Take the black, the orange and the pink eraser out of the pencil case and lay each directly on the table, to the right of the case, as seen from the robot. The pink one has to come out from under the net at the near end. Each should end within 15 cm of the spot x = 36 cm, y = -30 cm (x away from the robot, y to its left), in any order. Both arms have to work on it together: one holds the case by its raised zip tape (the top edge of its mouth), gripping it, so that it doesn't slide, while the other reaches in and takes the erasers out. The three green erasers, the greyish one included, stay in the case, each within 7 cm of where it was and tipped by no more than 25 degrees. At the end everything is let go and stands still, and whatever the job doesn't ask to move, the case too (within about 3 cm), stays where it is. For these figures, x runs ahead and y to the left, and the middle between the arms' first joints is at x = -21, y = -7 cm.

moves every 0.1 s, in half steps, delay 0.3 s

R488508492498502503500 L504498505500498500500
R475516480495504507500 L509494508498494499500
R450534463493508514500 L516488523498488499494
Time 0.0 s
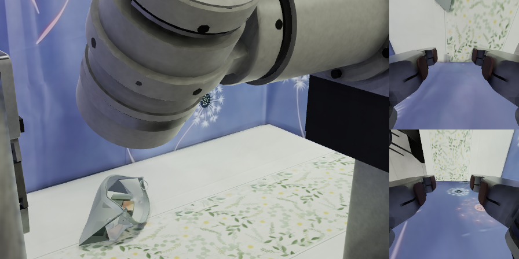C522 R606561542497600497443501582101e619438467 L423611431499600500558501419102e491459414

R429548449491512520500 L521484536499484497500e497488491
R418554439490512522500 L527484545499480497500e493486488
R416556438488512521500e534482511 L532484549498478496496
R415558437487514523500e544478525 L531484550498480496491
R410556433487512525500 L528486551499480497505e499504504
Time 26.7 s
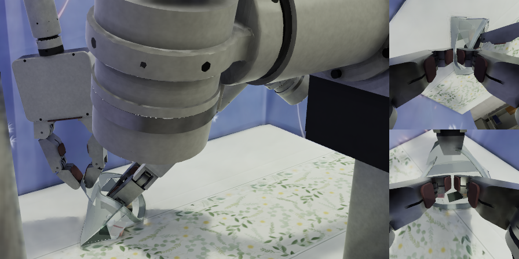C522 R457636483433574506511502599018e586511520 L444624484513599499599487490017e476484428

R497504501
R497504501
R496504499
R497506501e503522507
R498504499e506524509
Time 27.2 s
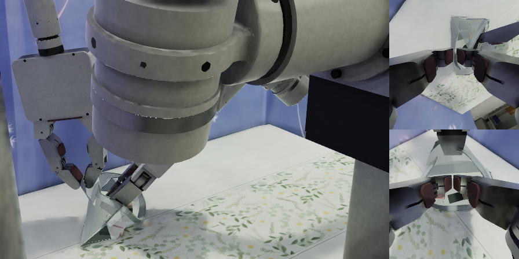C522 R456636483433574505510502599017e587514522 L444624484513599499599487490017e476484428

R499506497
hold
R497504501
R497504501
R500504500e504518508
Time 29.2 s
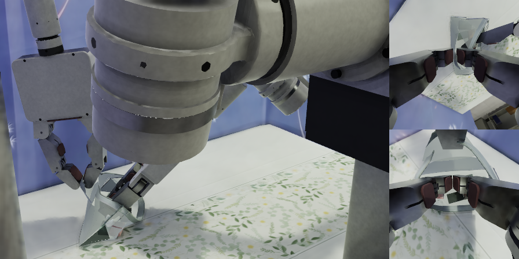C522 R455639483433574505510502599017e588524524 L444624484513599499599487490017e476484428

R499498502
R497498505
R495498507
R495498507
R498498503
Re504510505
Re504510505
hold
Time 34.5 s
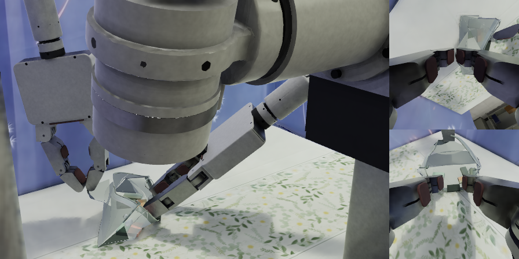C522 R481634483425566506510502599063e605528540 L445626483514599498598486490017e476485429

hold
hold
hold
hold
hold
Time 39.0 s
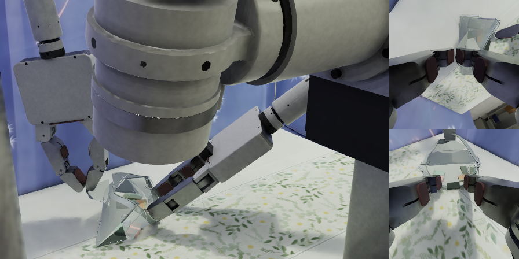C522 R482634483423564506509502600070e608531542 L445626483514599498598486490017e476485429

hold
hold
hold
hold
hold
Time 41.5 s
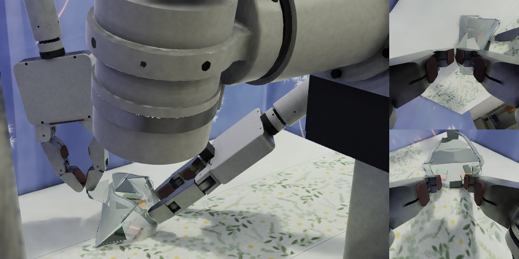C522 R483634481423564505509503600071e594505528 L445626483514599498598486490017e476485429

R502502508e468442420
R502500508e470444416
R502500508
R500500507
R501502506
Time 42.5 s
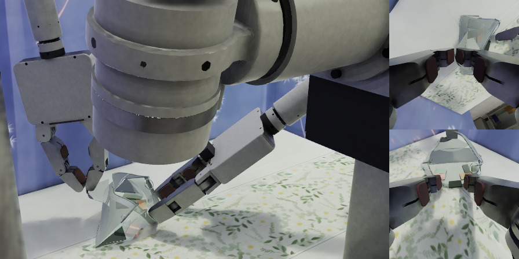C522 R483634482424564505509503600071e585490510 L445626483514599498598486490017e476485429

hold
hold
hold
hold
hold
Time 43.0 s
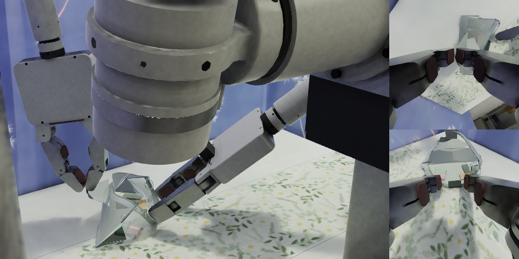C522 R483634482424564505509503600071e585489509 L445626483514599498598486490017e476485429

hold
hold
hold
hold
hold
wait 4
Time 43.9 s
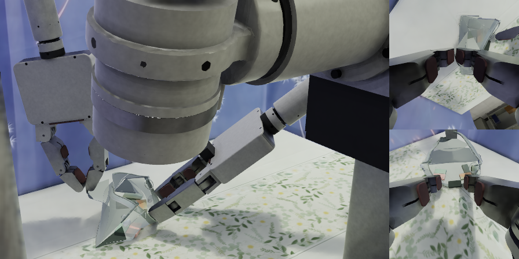C522 R483634482424564505509503600071e585489509 L445626483514599498598486490017e476485429

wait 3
R498500499498502499492
R496500499499502497492
R490500500501502496479e506508519
R484500499501504496477e509512526
R477500501496506495487
R476502500497504493481
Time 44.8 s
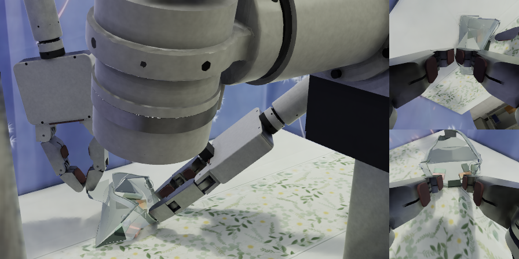C522 R483634482425565506510502600048e585489508 L445626483514599498598486490017e476485429

R469500503499506494500
R468502500500506493500e492504490
R471504497500504493500e494510498
R473506496496506495500
R479512498
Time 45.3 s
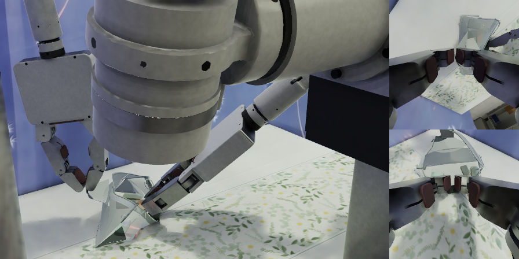C522 R477635483429570509514502599020e584489508 L445626483514599498598486490017e476485429

R485518497499500497495
R494516498e501530520
R497510498e506532531
R501508498
R501504498
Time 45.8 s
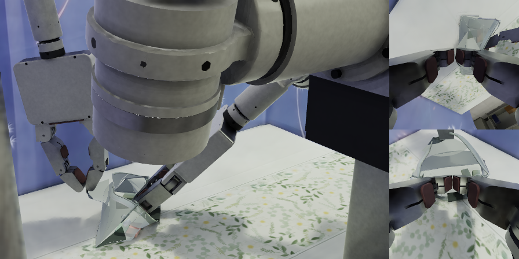C522 R471637483431572510517502599016e583491507 L445626483514599498598486490017e476485429

hold
hold
hold
hold
hold
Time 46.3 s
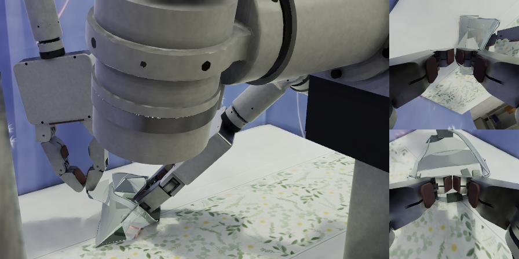C522 R470638484431572511517502598016e583495510 L445626483514599498598486490017e476485429

hold
R501504498
R502506497
R505508496
R505508496e506524523
R504504498e508526527 L497500501
R506504499497502498500 L497500501
R506500499 L494500501
R507498500e509512518 L492500502
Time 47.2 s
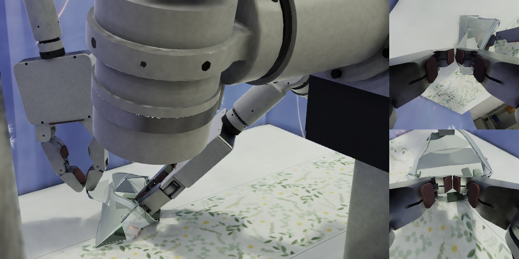C522 R470639483431572511517501599016e584498512 L445626483514599498599486490017e476485428

R512500501499500497500e510516524 L487500501501500503500e506504502
R512502501 L487500501e509506504
R510500500 L486500500
R510498500499500497500 L489500502499500502500
R512498501 L489500502
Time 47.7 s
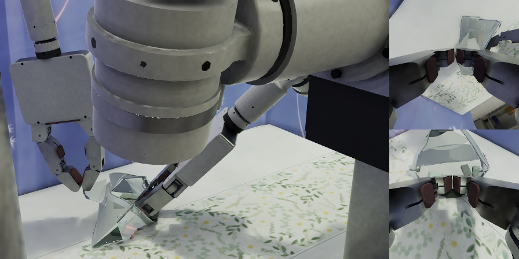C522 R472639483432573510517502598016e586500516 L443626483513599499599487491017e475485428

R511500502e510514521 L489500502499500502500e503502502
R511502502499500497500e512522525 L487500501e508504503
R512504501 L488500499
R506500499 L493502500499500502500
R506500499 L496500502e506502502
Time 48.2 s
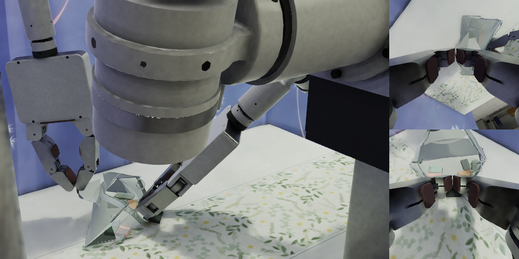C522 R475639483434574510517502599016e587500518 L439626483511599499599489491017e474484428

L497500501e508504503
Re504510508 L494500501
Re503510507
hold
hold
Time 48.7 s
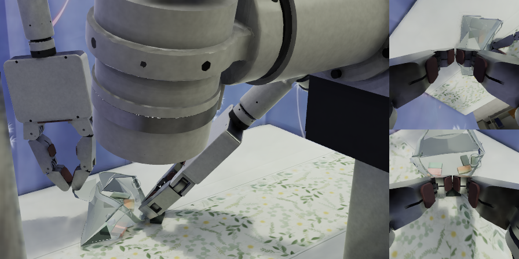C522 R476639483434575510517502599016e588501520 L438626484509600499599491491017e474484428

hold
R500494500501500498505
R500486500500500500505
R506484502502500508520
R512488501503500514517
R519496501502500518524e524570546
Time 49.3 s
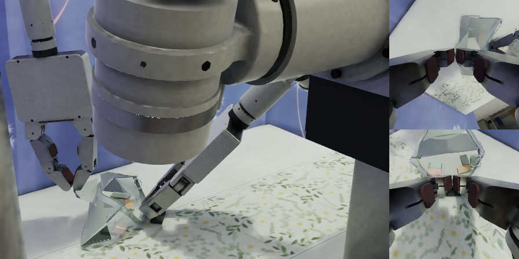C522 R476639483435575510518502598019e589503522 L438626484510600499599490490017e474484428

R520500499503500521518e527584545
R517510500500502514508
R511514498500502510500
R504506501
R503504499
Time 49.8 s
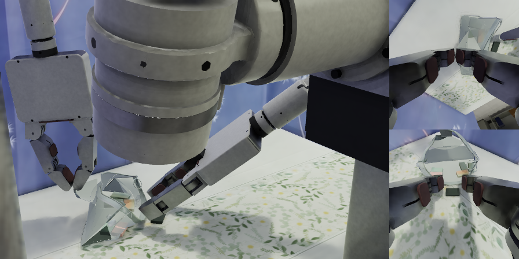C522 R479635483424564512517502599058e593513529 L438626484510600499599490490017e474484428

hold
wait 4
R503506499
R507514500
R506512502
R502508501
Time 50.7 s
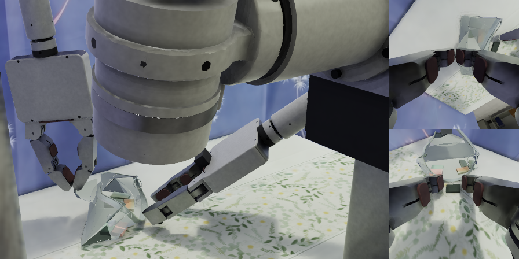C522 R480637483422562512517502598058e594519530 L438626484510600499599490490017e474484428

R500506500
R500506500
R500504500500500500494
R500502500500500500494e507510507
R498502499500500500495e507512507
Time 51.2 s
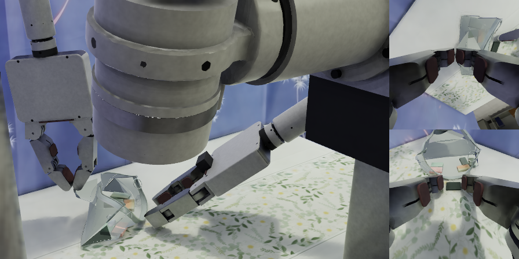C522 R481639483422562512517503598058e594521530 L438626484510600499599490490017e474484428

R500504500498500499493
hold
R499502502500500500496
R499502502502500501492
hold
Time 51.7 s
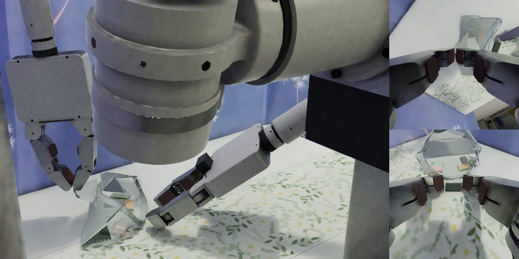C522 R481640482422562511517503599044e594522531 L438626484510600499599490490017e474484428

R500500500500500500505
hold
R500500500500500500508
hold
hold
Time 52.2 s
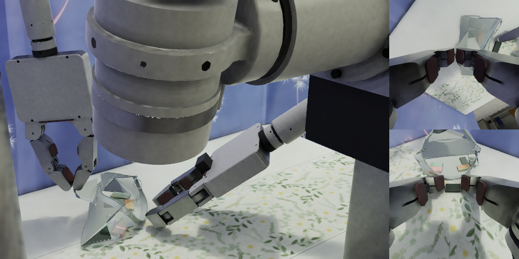C522 R481640483422562512517503598038e595522531 L438626484510600499599490490017e474484428

hold
R502496501
R503494499
R506488499
R509482501
R507484500
R506488499
R503494499
hold
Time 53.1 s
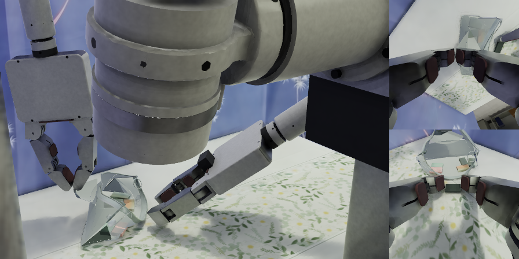C522 R482638483422562512517503598039e595521531 L438626484510600499599490490017e474484428

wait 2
R510496500500502500500
R520492499500506500500
R535488509498514499500
R547486520498522496500
R547492552498530496500
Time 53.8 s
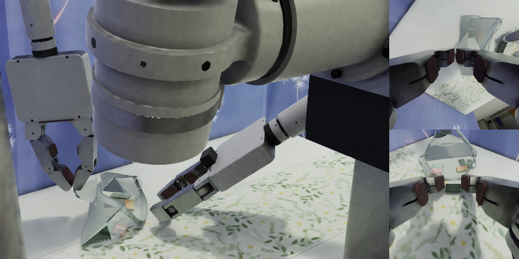C522 R484636483422562513519503598039e595520531 L438626484510600499599490490017e474484428

R541496579497536498500
R537500598497540498500
R535502601498540496500
R535502601496540495500
R534502603497540498500
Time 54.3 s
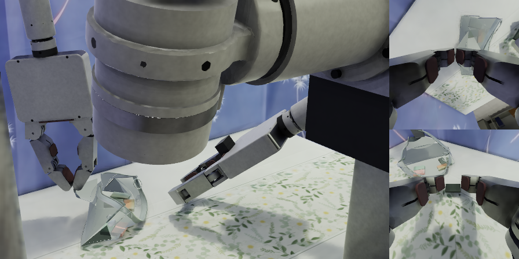C522 R495633497430564532543503590039e594520530 L438626484510600499599490490017e474484428

R534502606497540498500
R535504604498542496500
R533500605498542496500
R530500598497538498500
R525502587497534498500
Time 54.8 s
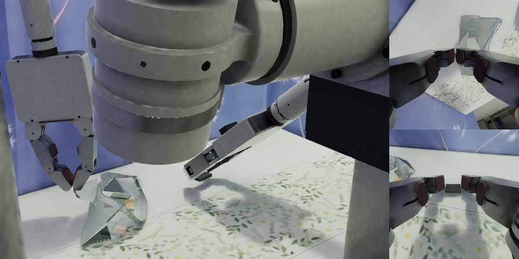C522 R505634525449567553574503567039e595521532 L438626484510600499599490490017e474484428

R523506576497530498500
R515516549498520499500
R509524526500510500500
R505524511
R502520501
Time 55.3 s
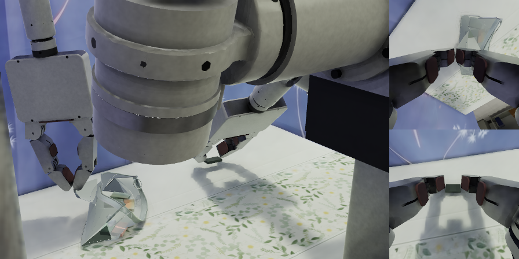C522 R512635548469570565591502541039e596522532 L438626484510600499599490490017e474484428

R500510500
hold
hold
hold
R500500500500500500517
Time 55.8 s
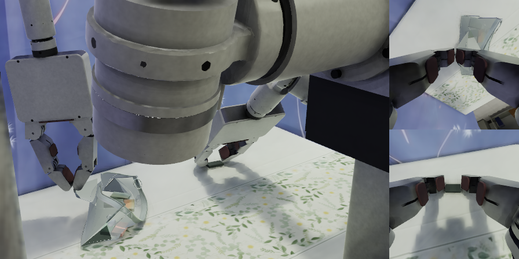C522 R513639551471570566592502538039e595525532 L438626484510600499599490490017e474484428

R500500500500500500517
R501500498500500500505
hold
hold
hold
hold
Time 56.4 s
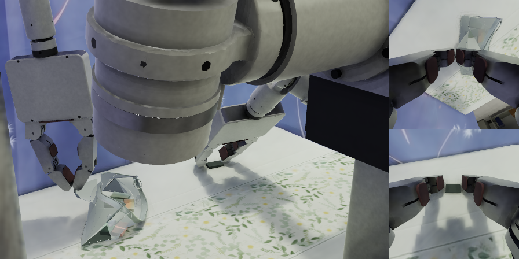C522 R513639551471570566592502538053e595525532 L438626484510600499599490490017e474484428

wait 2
R500498500500500500509
R500498500500500500509
R498478499500500500505
R498460499
R489452478500496500500
R479452459502494501506
R469470432503490499511
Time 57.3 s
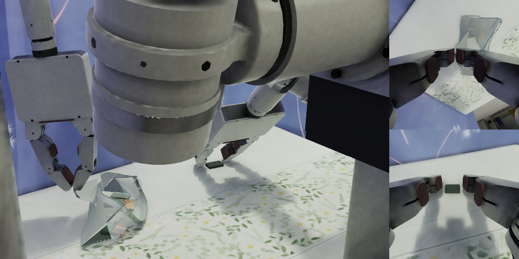C522 R513637551472570566593502538063e595524532 L438626484510600499599490490017e474484428

R459488414503486499508
R457494407503486499508
R460496407503486499506e463528451
R458496406503486499509e466532450
R461500405503486499506
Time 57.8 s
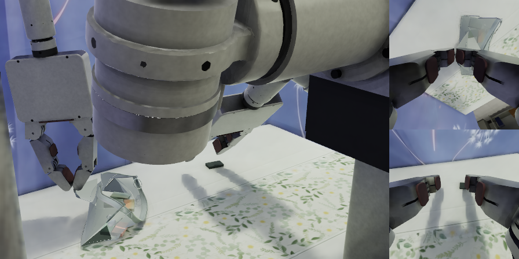C522 R506629536466568565589501545077e589521525 L438626484510600499599490490017e474484428

R459498404503486499509
R459496404503486499507
R459498414503488499508e486570454
R459502426503488499505e517668461
R465522452498494499500
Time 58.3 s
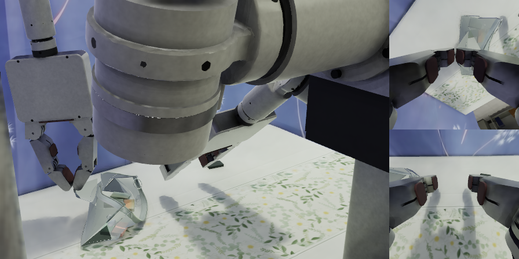C522 R495628512459567562583500556093e581529511 L438626484510600499599490490017e474484428

R473540476
R473534496
R479534505
R481520506e505510496
R488510507e499498502
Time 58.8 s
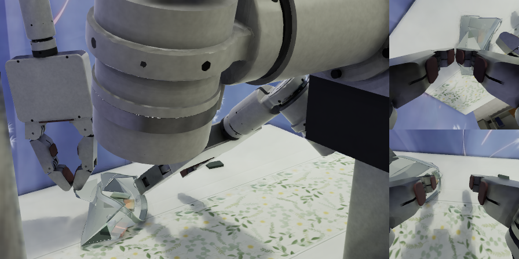C522 R484629500453565560578498563100e584557501 L438626484510600499599490490017e474484428

R493504503
hold
hold
hold
R501504503500500500500
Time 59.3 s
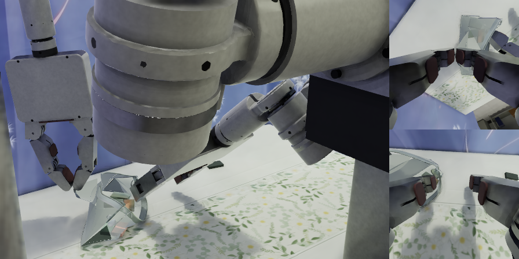C522 R481633502453566559578499562099e586563499 L438626484510600499599490490017e474484428

R500508507
R497510508e491474513
R499512509e487466515
R496506509
R499510504
R497506498
R492502494500498500500e488472507
R487500494498494499500e488464511
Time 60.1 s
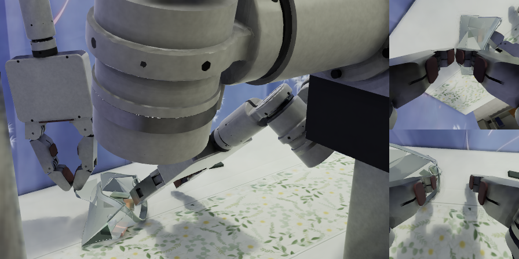C522 R481637503453566559578499563099e585559501 L438626484510600499599490490017e474484428

R482494495501492498500
R483500493500494500500
R482500490498494499500
R487500494e492478504
R489498495500496500500e493480503
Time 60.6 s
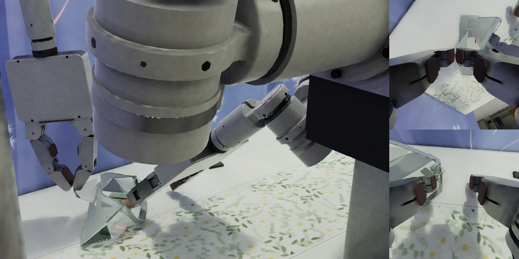C522 R478638501452567557576499565099e584555502 L438626484510600499599490490017e474484428

R493498495e496486502
hold
hold
hold
R501496498500496500500
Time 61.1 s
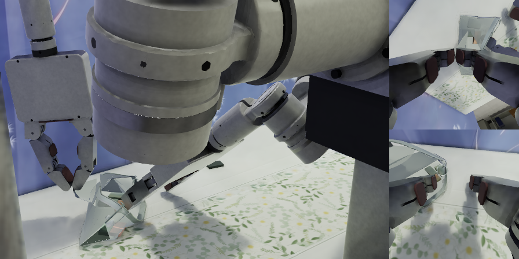C522 R475638500450567555574499567099e583553503 L438625484509600499599491490017e474484428

R502490497500494500500
R493488500503486502500
R483488500505480506500
R478494507507480507500
R474498509505480506500e516482537
R473500511505482506500e516482537
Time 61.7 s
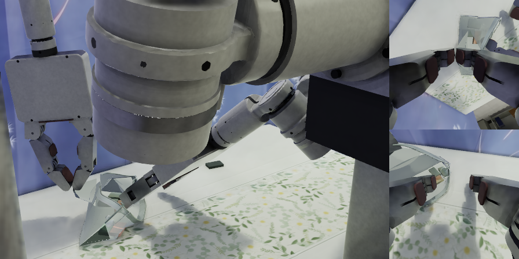C522 R474636499445566552568499573100e584551507 L438625484509600499599491490017e474484428

R471498514505482506500
R472504510505484506500
R474508514505488506500
R479512512504492505500
R483512518502494504500
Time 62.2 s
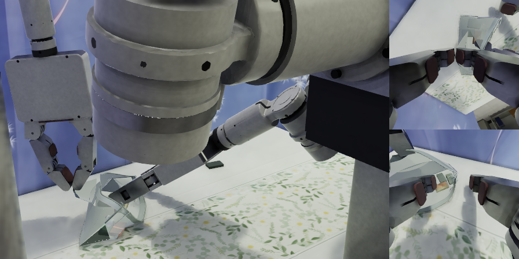C522 R466635500432559544554500584100e589549516 L438625484509600499599491490017e474484428

R491510513
R498506513500502500500
R500502507e503514495
Re504512498
hold
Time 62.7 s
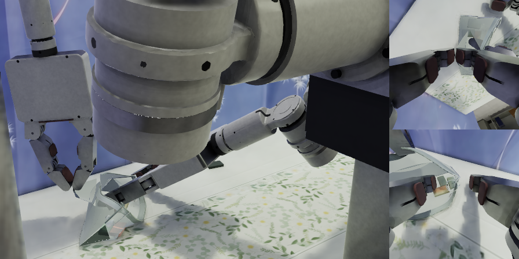C522 R462637503428556540548499588100e591549520 L438625484509600499599491490017e474484428

hold
hold
R501502503
R502502508
R504502515
R506502519500504500500
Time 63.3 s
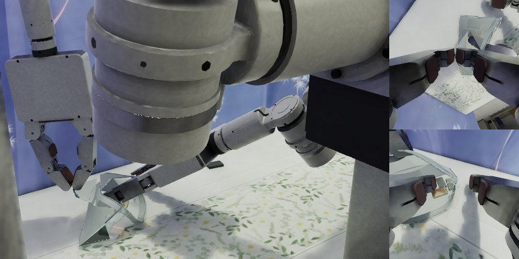C522 R461637504428556541549499587100e592550520 L438625484509600499599491490017e474484428

R508502520
R506502519501506498500
R511502515501506498500
R514498507498506499500
R520500506497506498500
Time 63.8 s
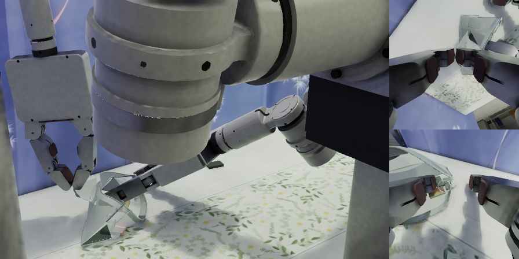C522 R463637507429556542551500586100e593551521 L438625485509600499599491490017e474484428

R519500504498506496500
R516500501
R511500498499502497500
R506500502
hold
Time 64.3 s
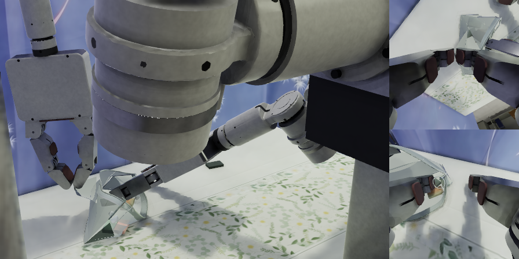C522 R467637509432558545555500583100e593550521 L438625485509600500599491491017e474484428

R500500500500500500505
hold
hold
hold
R496500499499496497500
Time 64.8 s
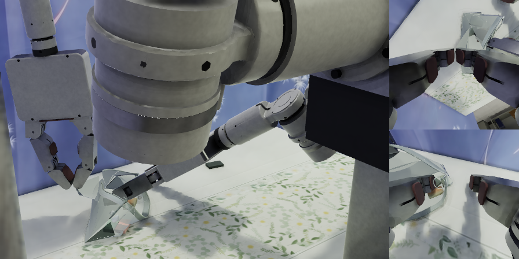C522 R468637509433559546556500583101e593550521 L438625485509600500599491490017e474484428

R490498500496492495500
R488498504494486491500
R485498507493482488500
R489498509495486489500e504442527
R492496509496492492500e496444517
R494494505498496496500
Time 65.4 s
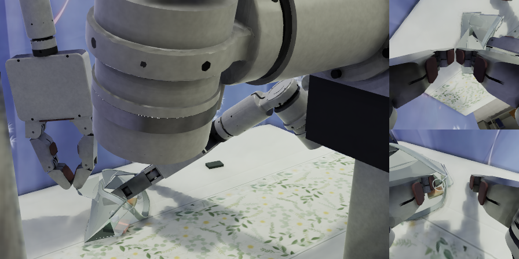C522 R466638509434564539550499587101e594546525 L438625485509600500599491490017e474484428

R498496503
hold
hold
hold
hold
